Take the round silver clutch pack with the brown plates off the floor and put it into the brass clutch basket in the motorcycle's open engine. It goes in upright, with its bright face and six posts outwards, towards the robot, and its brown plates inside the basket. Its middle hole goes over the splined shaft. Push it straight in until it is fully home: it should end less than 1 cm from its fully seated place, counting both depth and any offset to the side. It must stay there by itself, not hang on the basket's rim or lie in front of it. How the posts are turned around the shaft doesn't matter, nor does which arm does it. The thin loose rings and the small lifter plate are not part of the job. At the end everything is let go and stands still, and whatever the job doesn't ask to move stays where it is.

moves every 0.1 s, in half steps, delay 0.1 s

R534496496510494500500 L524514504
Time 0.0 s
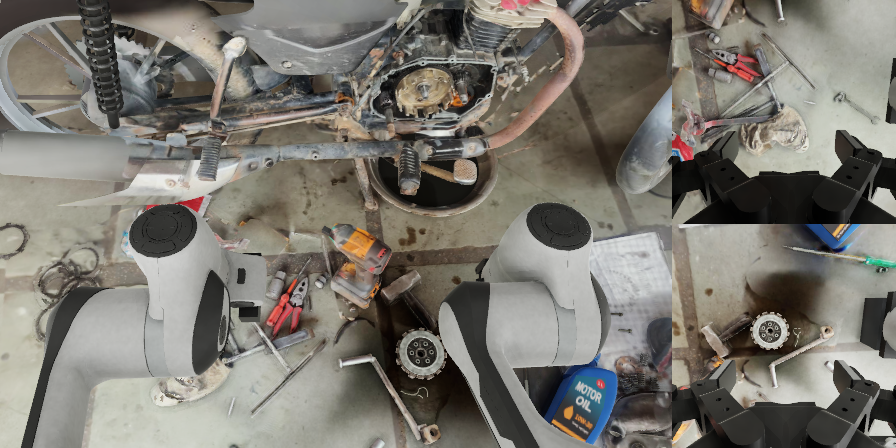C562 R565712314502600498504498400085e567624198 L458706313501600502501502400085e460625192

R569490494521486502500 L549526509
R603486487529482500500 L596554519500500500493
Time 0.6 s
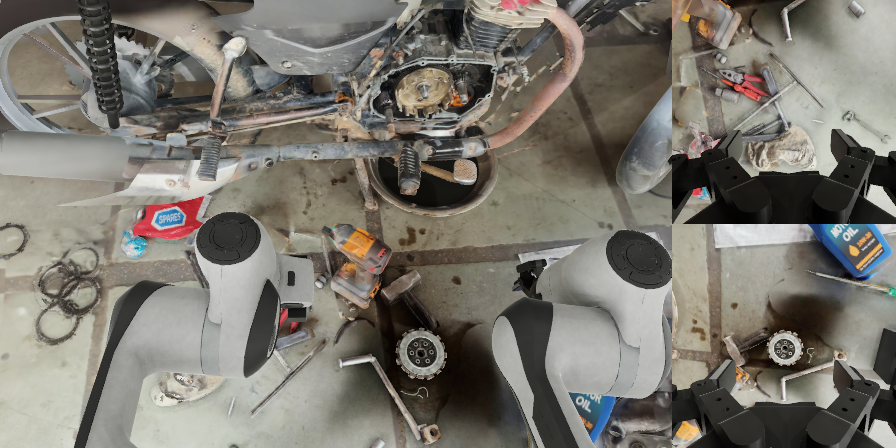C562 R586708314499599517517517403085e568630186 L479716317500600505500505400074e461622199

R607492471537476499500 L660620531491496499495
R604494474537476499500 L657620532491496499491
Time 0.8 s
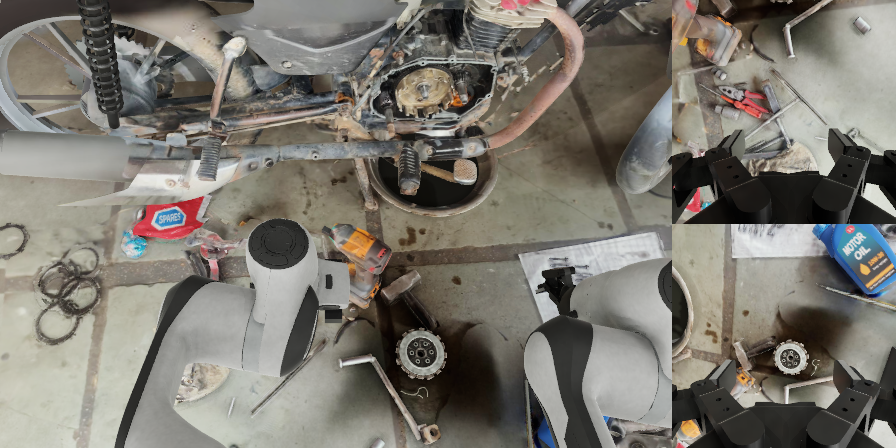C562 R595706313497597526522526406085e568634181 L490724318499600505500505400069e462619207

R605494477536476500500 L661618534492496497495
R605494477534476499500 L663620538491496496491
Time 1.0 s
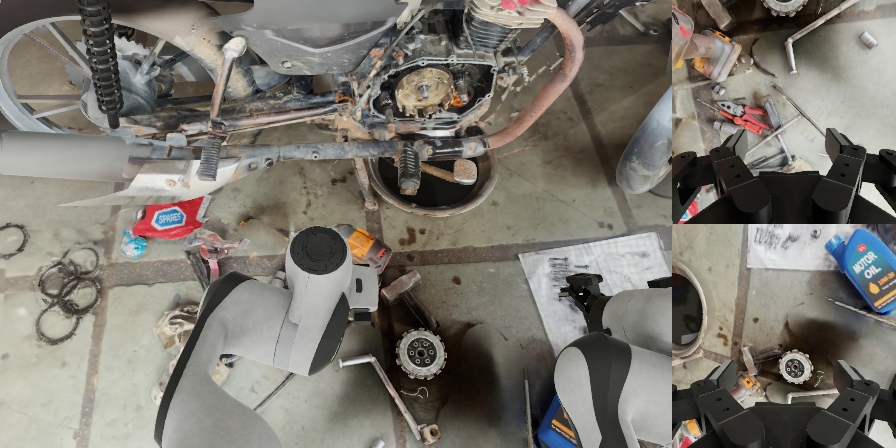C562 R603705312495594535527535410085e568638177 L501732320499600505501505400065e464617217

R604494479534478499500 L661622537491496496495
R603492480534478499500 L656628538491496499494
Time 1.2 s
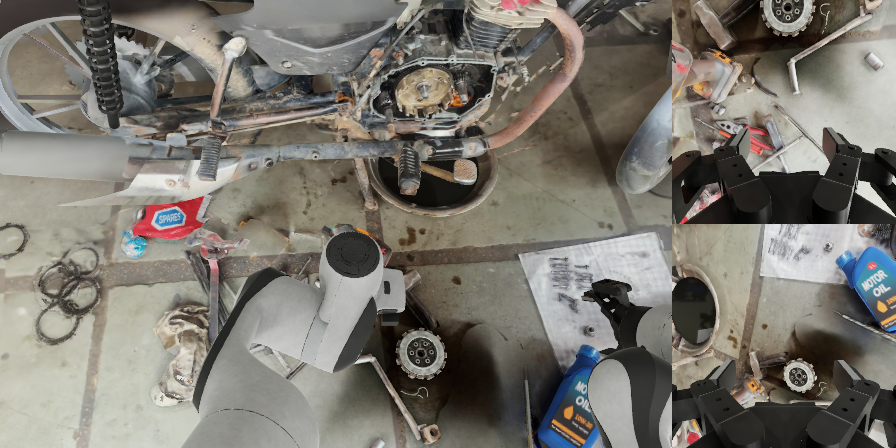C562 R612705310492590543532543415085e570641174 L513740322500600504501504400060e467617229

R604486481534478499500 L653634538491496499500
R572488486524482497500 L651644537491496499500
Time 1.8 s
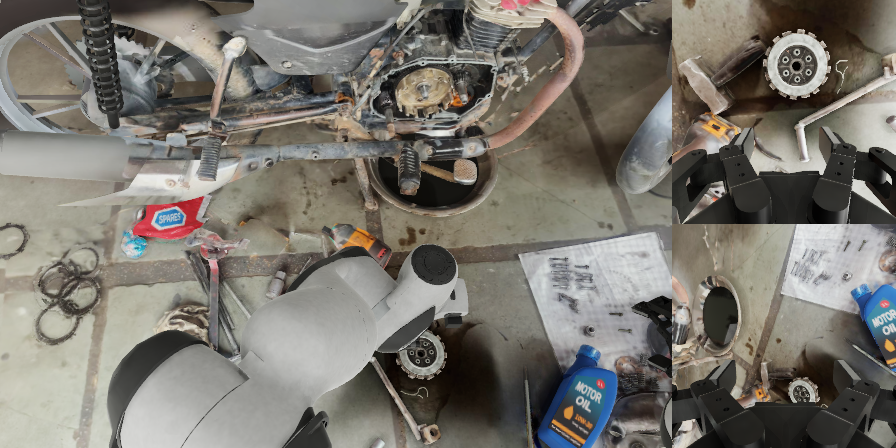C562 R625703307488583554538555425085e573645170 L543767328500600501502501400058e478628267

R495498504 L582658529
R496498502e514514490 L555634523
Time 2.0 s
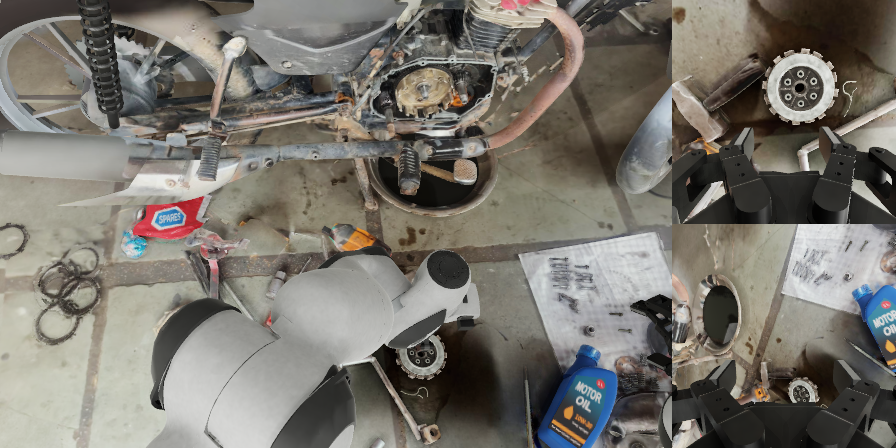C562 R625703308488583554539554426085e574645170 L550779329501600500502500400058e483636276

Re512514489 L535610519
R496500499 L522580517
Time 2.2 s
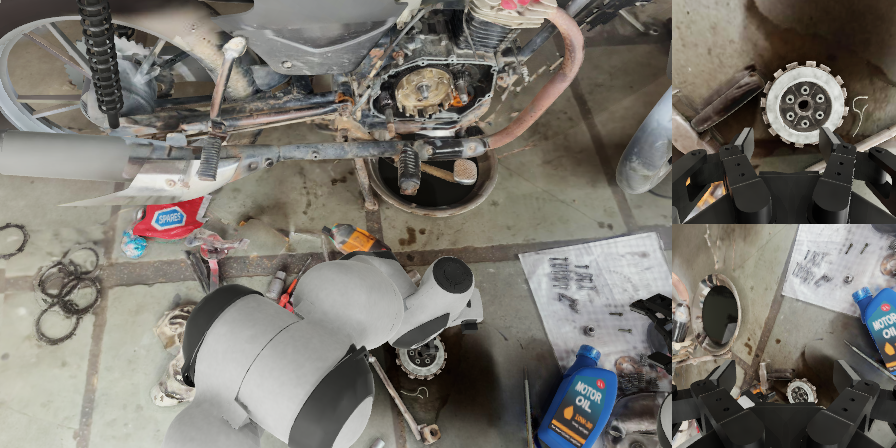C562 R625703308489583554541554426085e574646170 L552788329501600499503499400058e487642281

R496500499 L514556515
R496502499 L508534513
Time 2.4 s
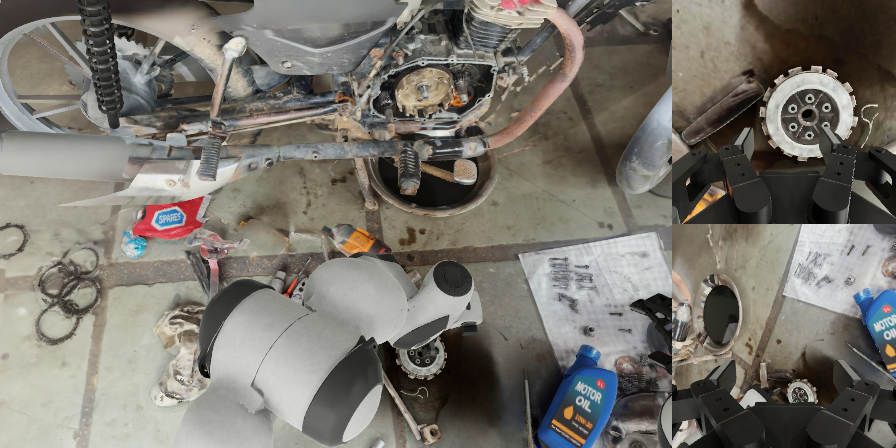C562 R625702308489583555541555427085e575646169 L553792330501600499503499400058e489645284

R496504499 L506522509
R497504498 L506516506
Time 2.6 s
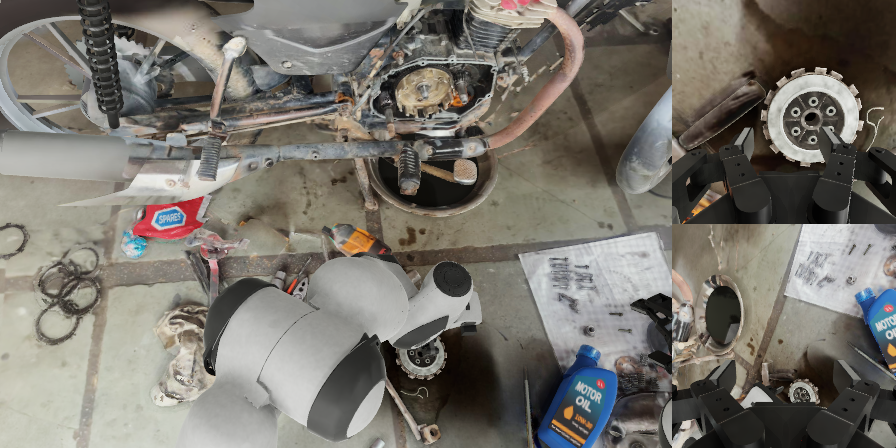C562 R625702308488582556540555427085e575647169 L553793331501600499503499400058e489646284

R498504499 L506514506
L505514503
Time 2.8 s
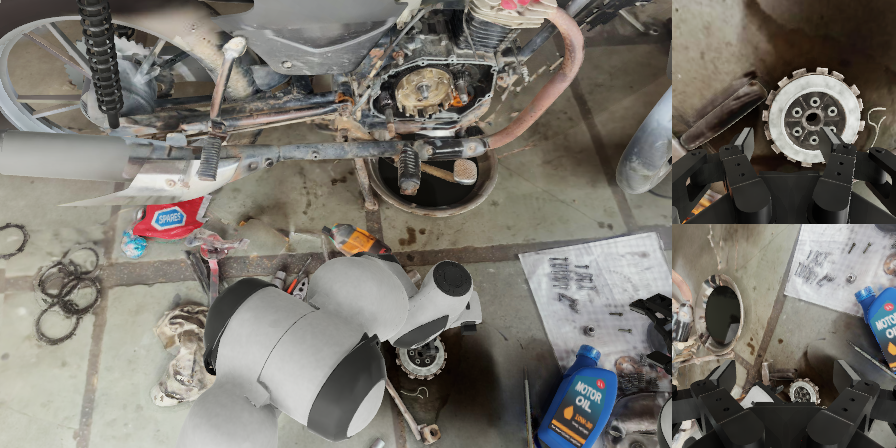C562 R625703308488582555540555426085e575647169 L553793331501600499503499400058e490646284

L505514503
L505514503
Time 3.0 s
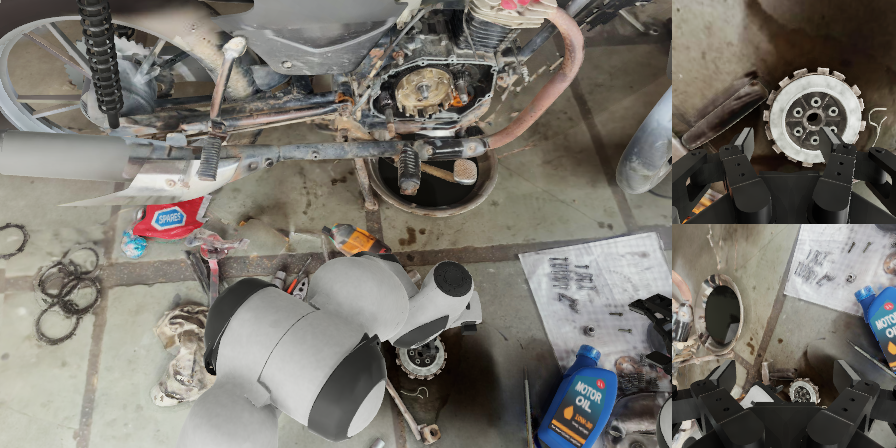C562 R625703308488583555540555426085e575647169 L553793331500600500503500400058e490647284

L506514502
L503510502
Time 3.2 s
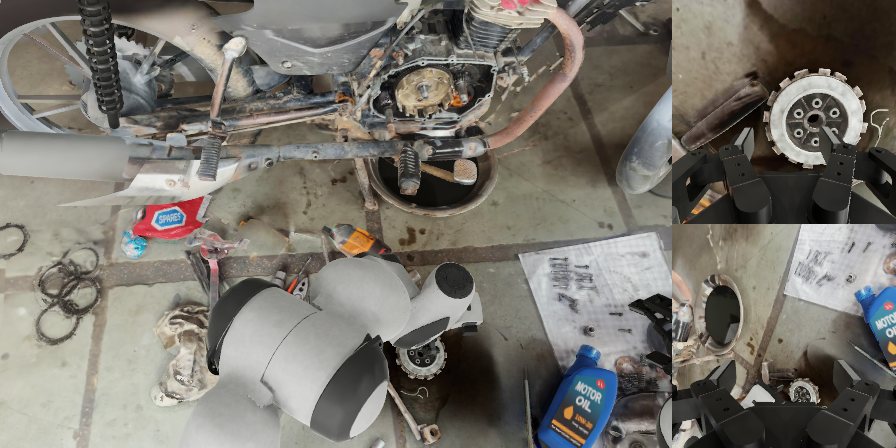C562 R625703308488583555540555426085e575647169 L554794331500600500503500400058e491648285

L501504503
hold
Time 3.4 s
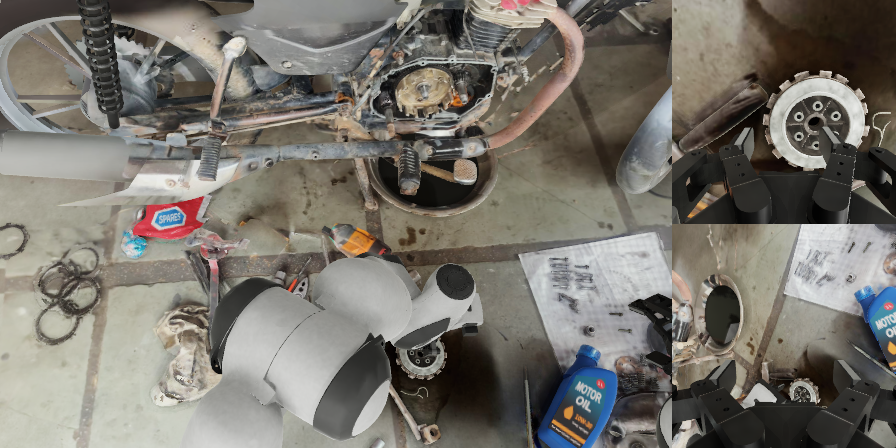C562 R625703308488583555540555426085e575647169 L554795331500600500503500400058e491648285

L499496502
L498496499
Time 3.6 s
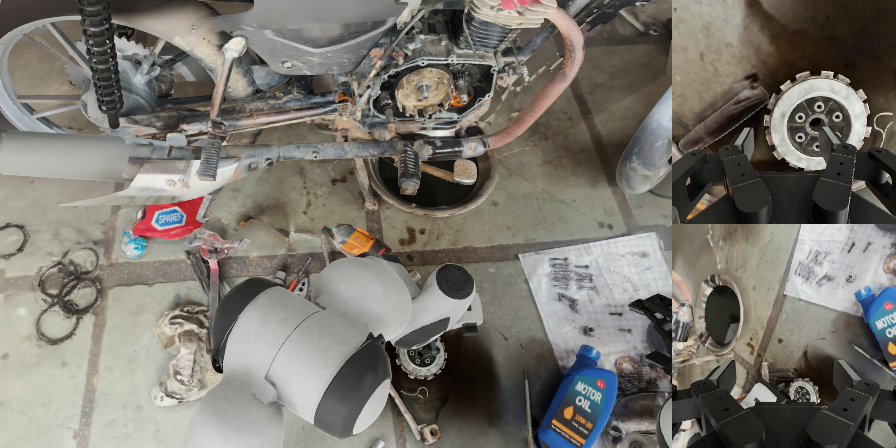C562 R625703308488583555540555426085e575647169 L554795332500600500504500400058e491648285

L498496499
L498496499
L498496499
L498496499
L498496499
L498496499
L498514499
L497534501500498500500
L497540501
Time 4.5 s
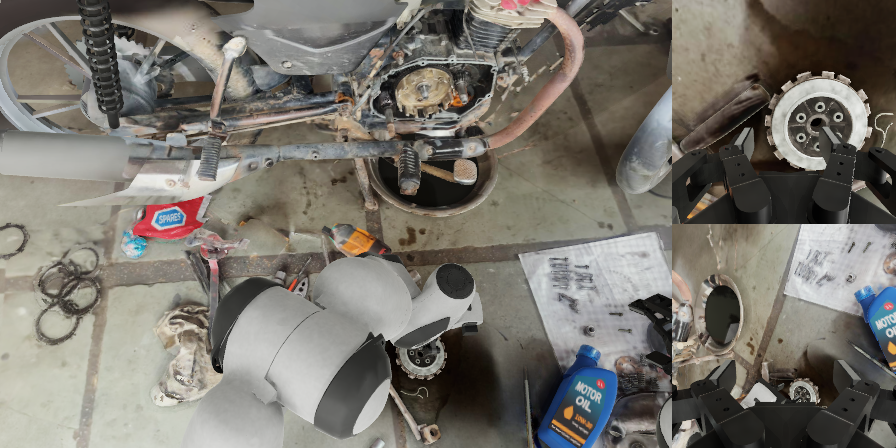C562 R625703308488583555540555426085e575647169 L554795332500600501503501400058e491649285

L498544499
L501542498
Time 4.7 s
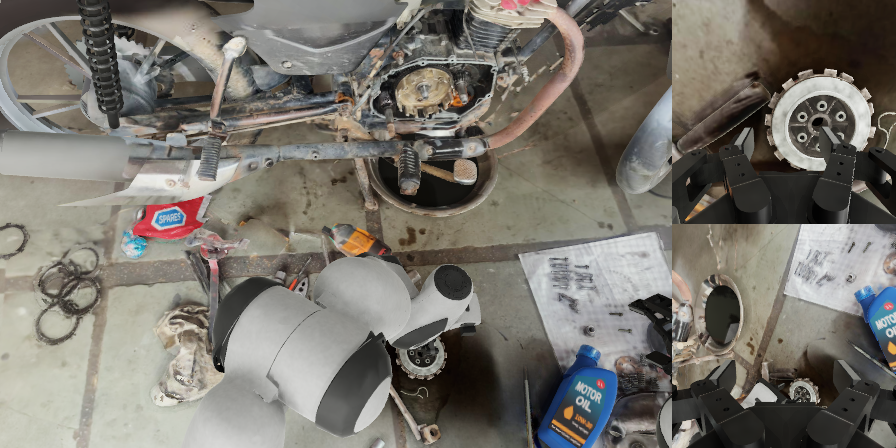C562 R625703308488583555540555426085e575647169 L553798331500600500504500400058e492650286

L506534499
L506528502
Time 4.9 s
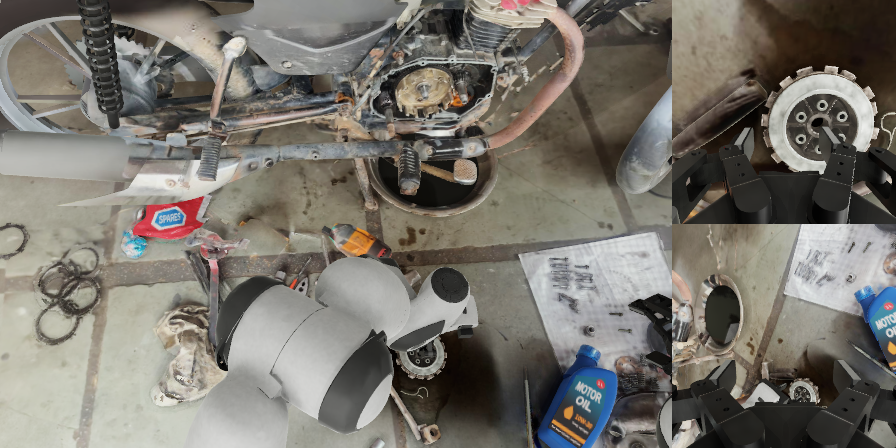C562 R625703308488583555540555426085e575647169 L553800331500600500504500400058e492651287

L506522502
L505518503
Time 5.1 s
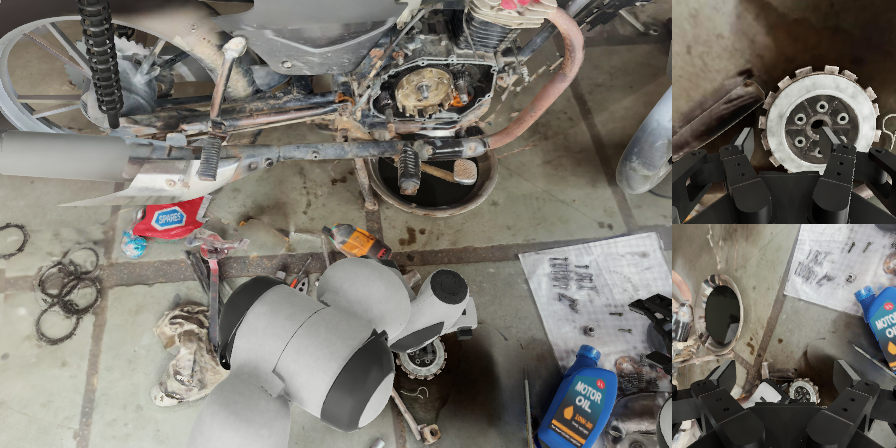C562 R625703308488583555540555426085e575647169 L553801331500600500504500400058e493652287

L505514503
L507512504
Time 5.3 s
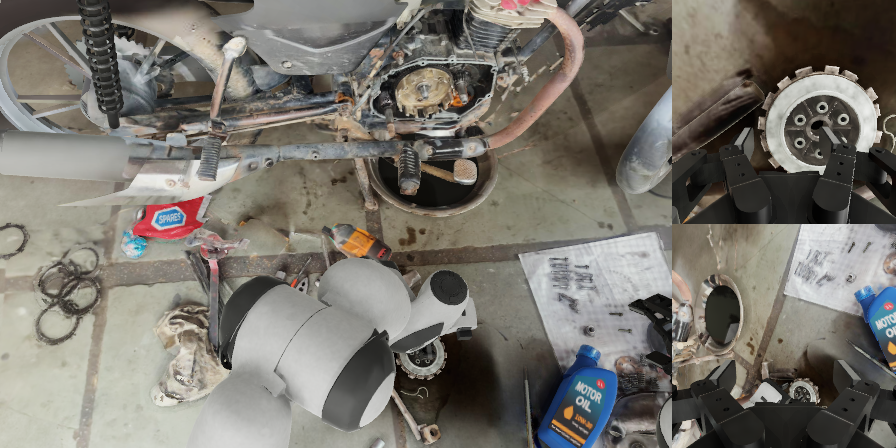C562 R625703308488583555540555426085e575647169 L553801331500600500504500400058e493652287

L507512504
L507512504
L505512503
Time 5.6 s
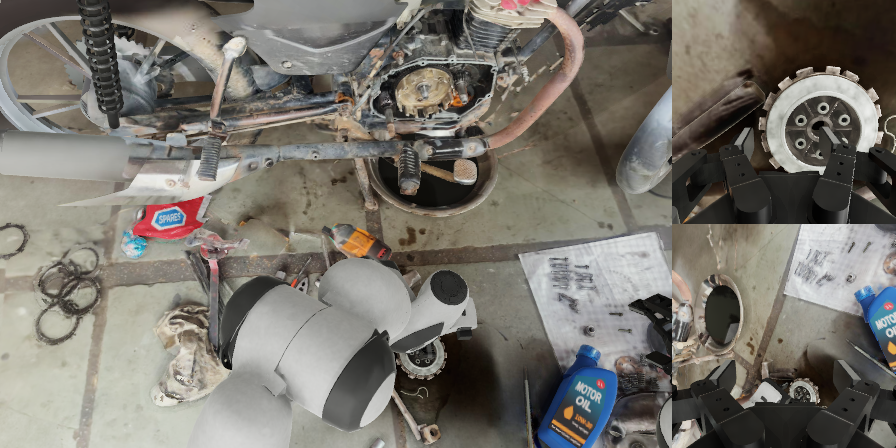C562 R625703308488583555540555426085e575647169 L553802331500600500504500400058e493652287

L503510502
L502506501
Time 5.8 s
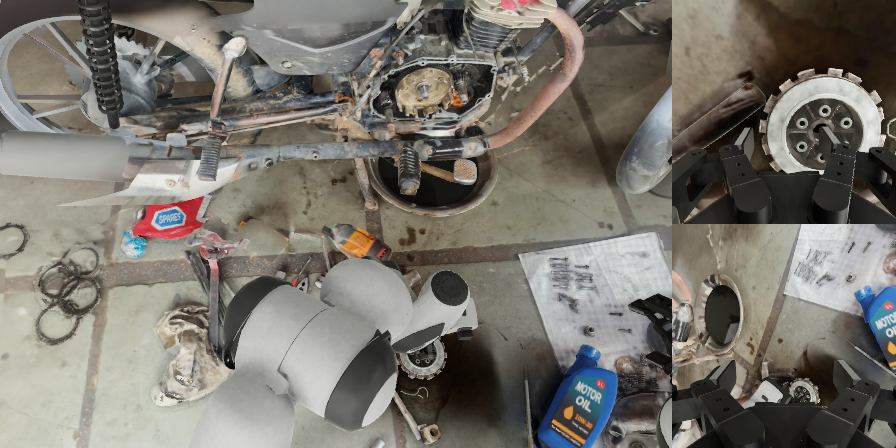C562 R625703308488583555540555426085e575647169 L554803331500600500504500400058e494653288

hold
hold
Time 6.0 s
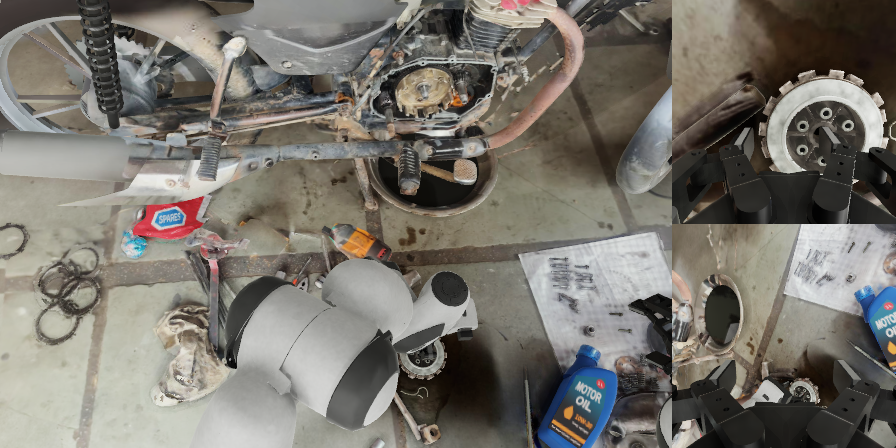C562 R625703308488583555540555426085e575647169 L554803331500600500504500400058e494654288

L500496500
L498496499
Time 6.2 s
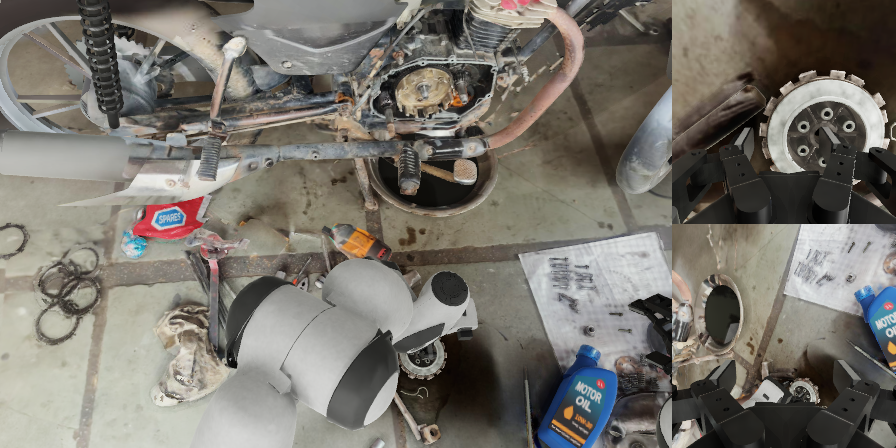C562 R625703308488583555540555426085e575647169 L554803331500600500504500400058e494654288

L498496499
L498496499
L498496499
L498496499
L498496499
L498496499499500502460
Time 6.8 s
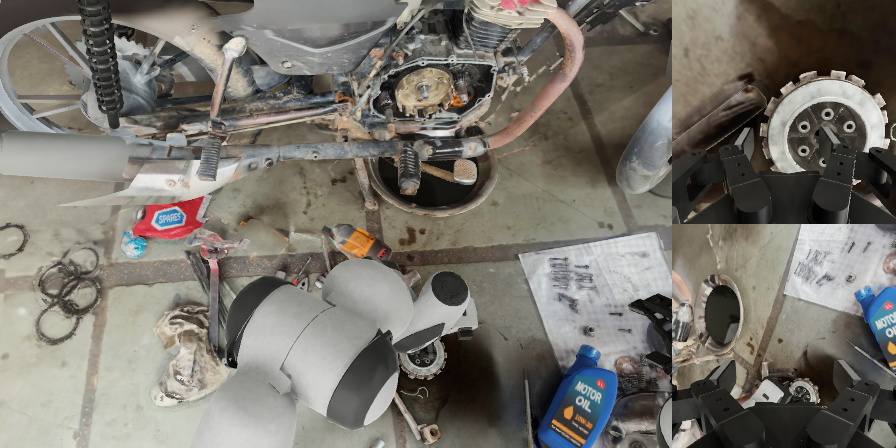C562 R625703308488583555540555426085e575647169 L554803331500600500504500400058e494654288

L498496499499500502460
L498496499499500502460
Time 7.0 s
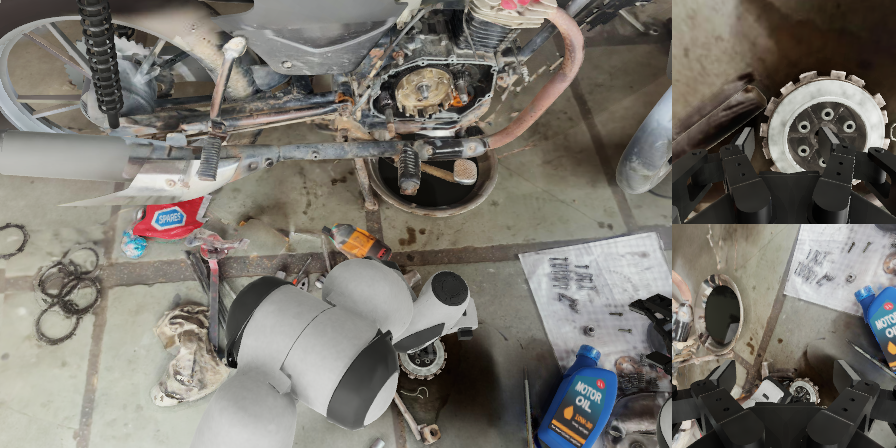C562 R625703308488583555540555426085e575647169 L554803331500600500504500400039e494654288

L498496499499500502460
L498496499500500500464
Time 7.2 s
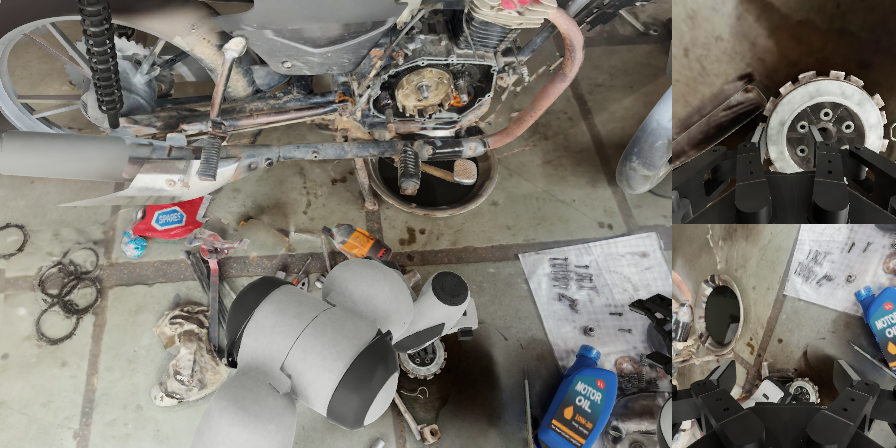C562 R625703308488583555540555426085e575647169 L554803331500600500504500400036e494654288

L498496499500500500464
L498496499500500500464
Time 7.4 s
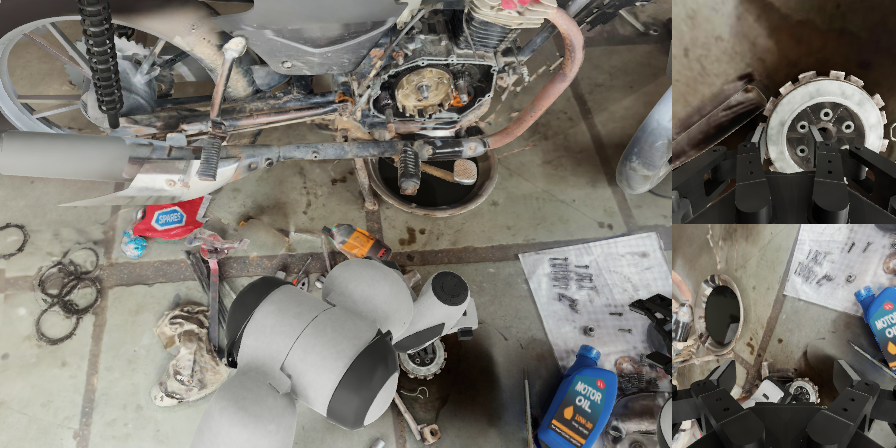C562 R625703308488583555540555426085e575647169 L554803331500600500504500400036e494654288

L498496499
L498496499
L498496499
L498496499
L498496499
L498496499
L498496499
L498496499
L498496499
L498496499
L498496499
L498496499
L498496499
L498496499
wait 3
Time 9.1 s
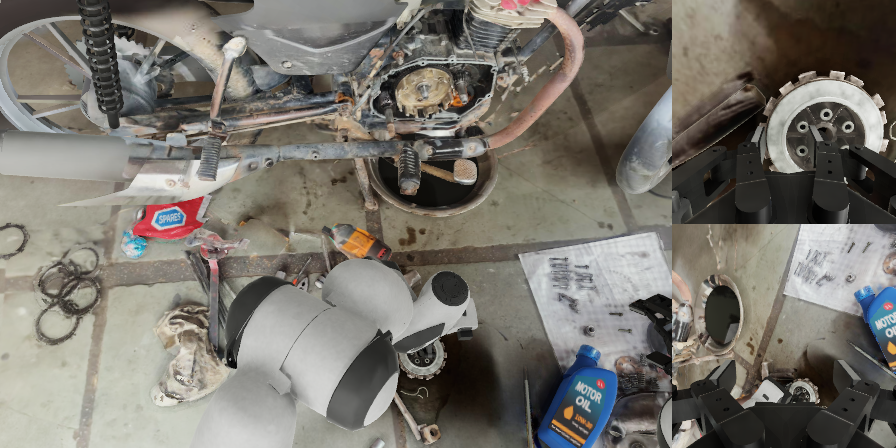C562 R625703308488583555540555426085e575647169 L554803331500600500504500400036e494653288

hold
hold
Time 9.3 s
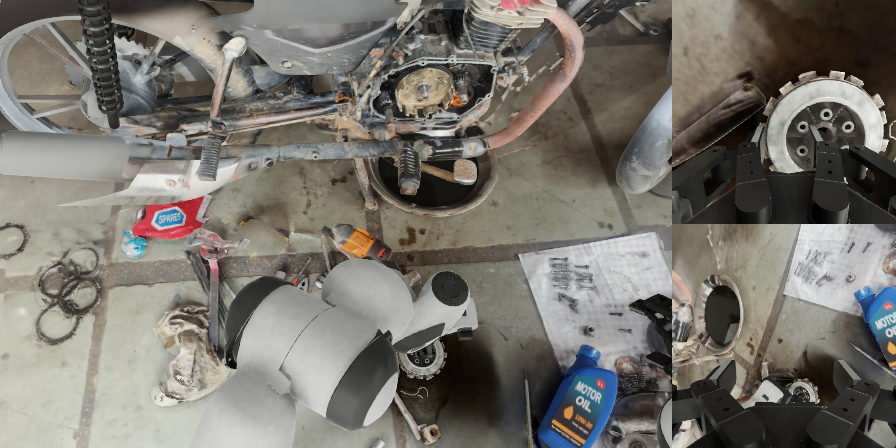C562 R625703308488583555540555426085e575647169 L554803331500600500504500400036e494653288

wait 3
L500472500
L501442498
L502390501513500502490
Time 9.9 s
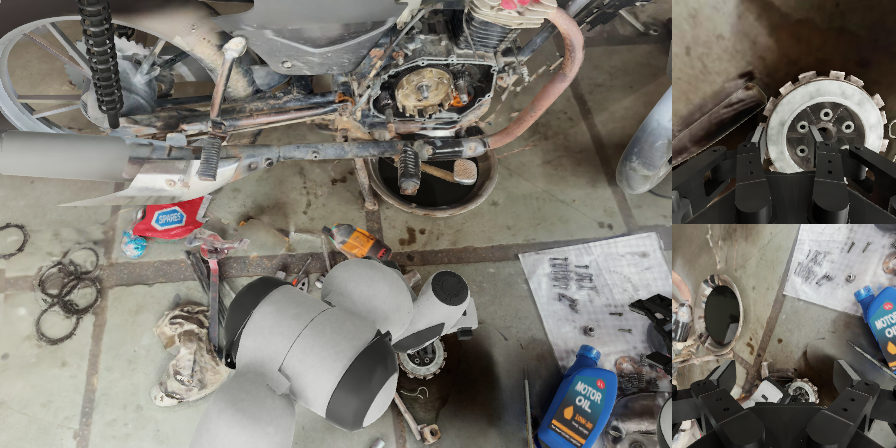C562 R625703308488583555540555426085e575647169 L554801332500600501504501400036e493651287

L502346501528500502490
L500318500544500503490
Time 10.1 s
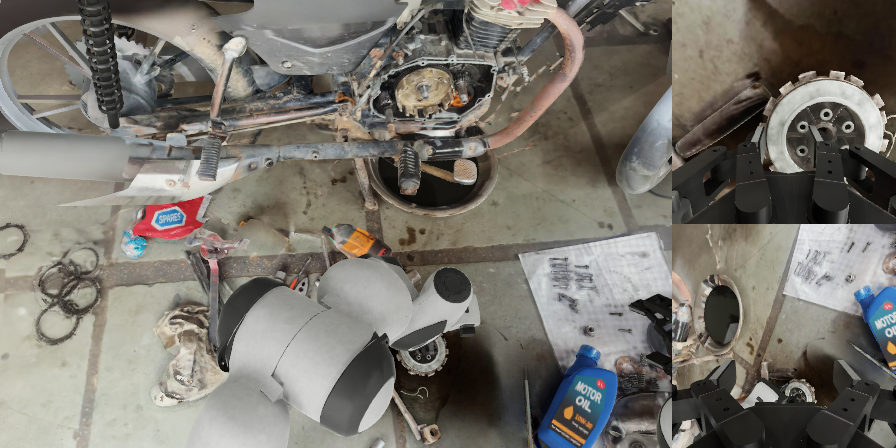C562 R625703308488583555540555426085e575647169 L554793333500600505504505400036e492646282

L498306496554498505490
L498304496560498504490
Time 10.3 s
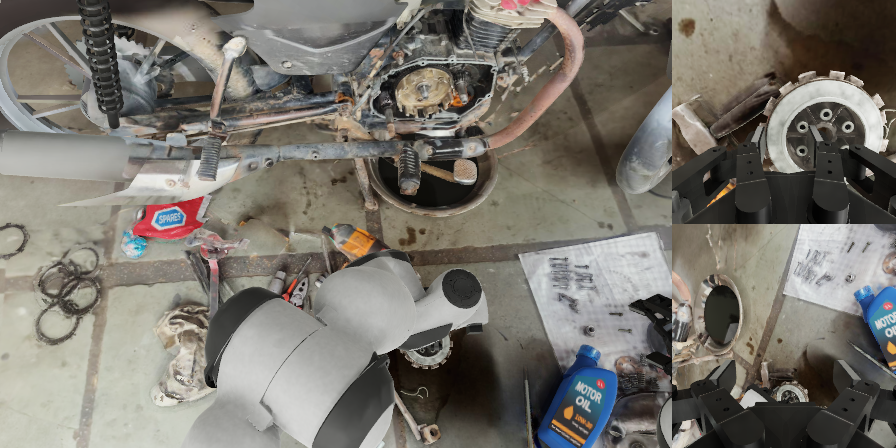C562 R625703308488583555540555426085e575647169 L554779334498598518504518402036e491637273

L501308498562500501490
L501314506562500501490
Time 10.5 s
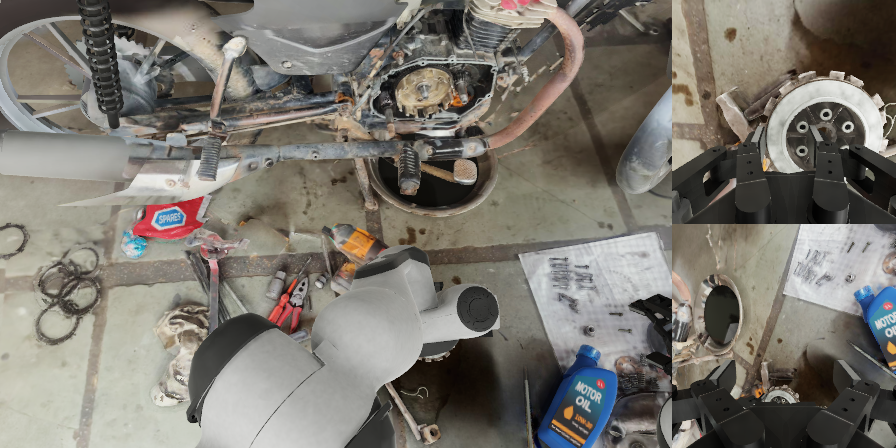C562 R625703308488583555540555426085e575647169 L554761334497592538504538408036e487628260

L500318514561500503490
L499320526561498503490
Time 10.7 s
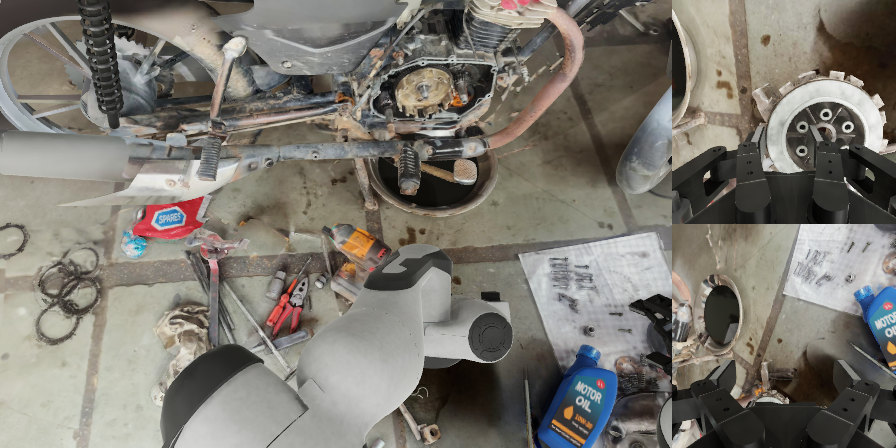C562 R625703308488583555540555426085e575647169 L554748335496585552504552415036e483623252

L504320534561500503490
L506320545561500503490
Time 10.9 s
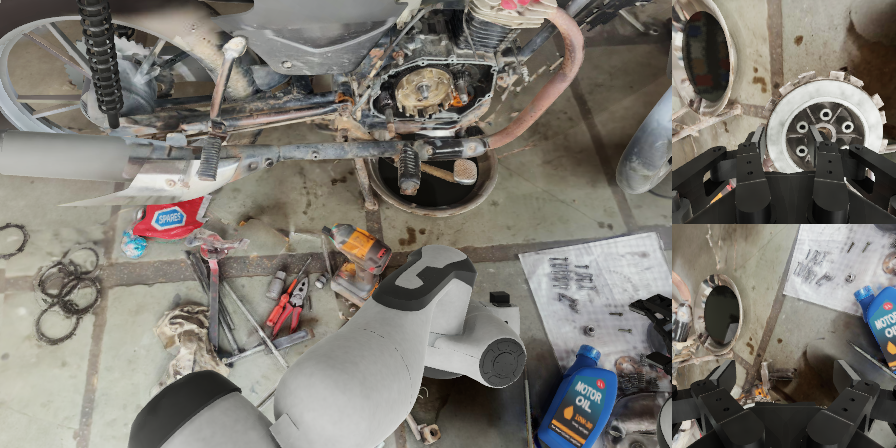C562 R625703308488583555540555426085e575647169 L553735338495576565504565424036e478620246

L507322551561500503490
L508326563561502503490
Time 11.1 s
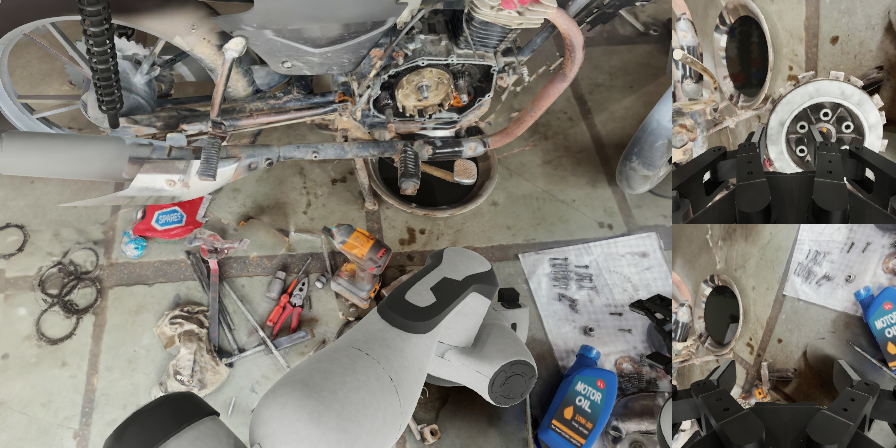C562 R625703308488583555540555426085e575647169 L553722341494565576504576435036e474618242

L512330576563502504490
L515340595564502502490
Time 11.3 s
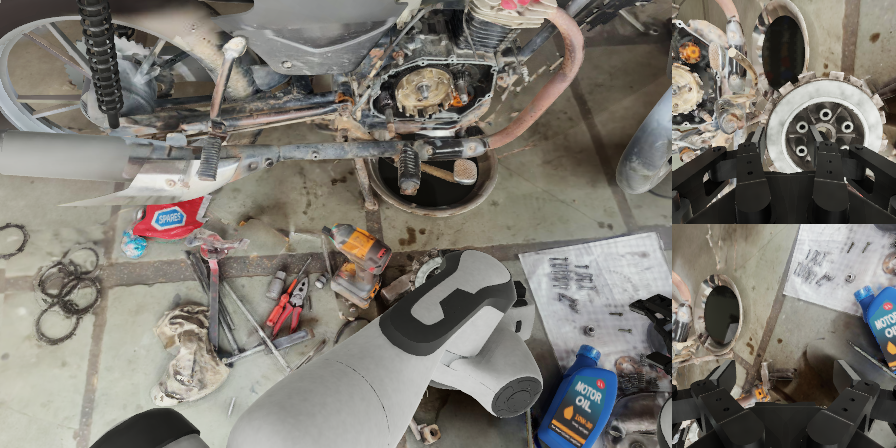C562 R625703308488583555540555426085e575647169 L551713345493555583503583445036e471618240

L520346613564502502490
L523370637563502504490
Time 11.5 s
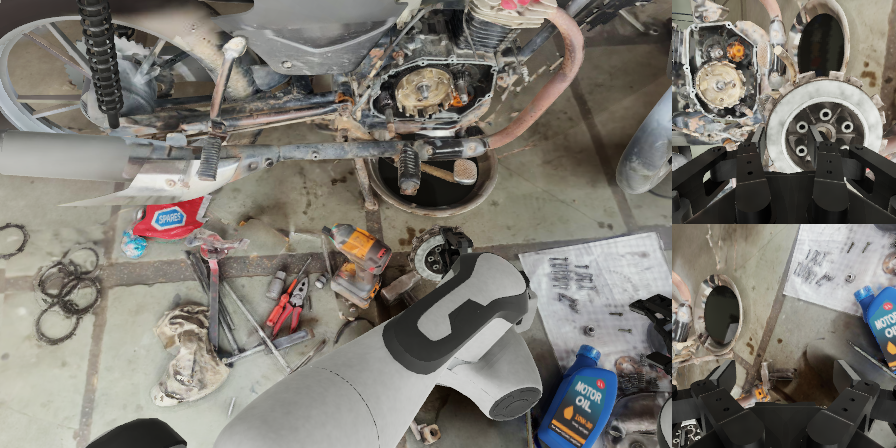C562 R625703308488583555540555426085e575647169 L551701352493541591503591460036e470617239

L523392655563500504490
L521430679560500504490
